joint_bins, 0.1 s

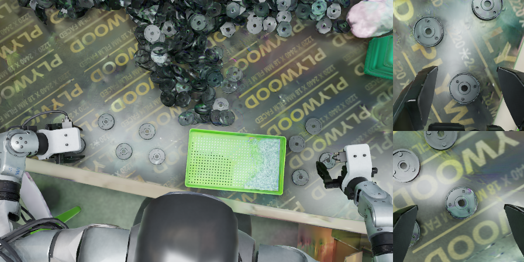R joints 20 -81 -1 -5 69 26 16, 192 -338 57, 47 9 -88, 18 -98 -1, 82. L joints 10 79 1 14 -21 -16 -69, 169 294 59, 12 -48 -87, -98 -22 -1, 59. Camera 147 18 878, 10 0 -99, 11 -99 2

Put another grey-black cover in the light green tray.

128 128 128 128 128 128 128 255 123 126 125 133 131 125 126 185
